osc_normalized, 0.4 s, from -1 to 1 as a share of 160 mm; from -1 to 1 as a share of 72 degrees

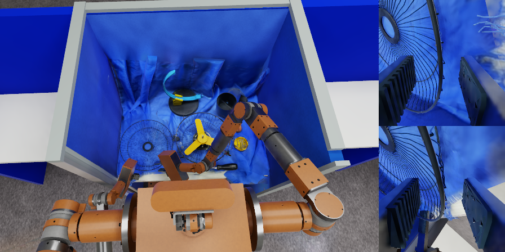R 266 144 44, 21 67 -71, -73 -37 -57, 35. L 265 275 49, 59 -8 -80, -72 39 -57, 35. Camera -2 7 1238, 37 -2 -93, -5 -100 0

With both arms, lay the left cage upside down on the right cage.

[0.001, 0.011, -0.014, -0.003, 0.002, 0.002, 1.00, 0.010, 0.002, -0.015, -0.001, 0.002, 0.002, 1.00]
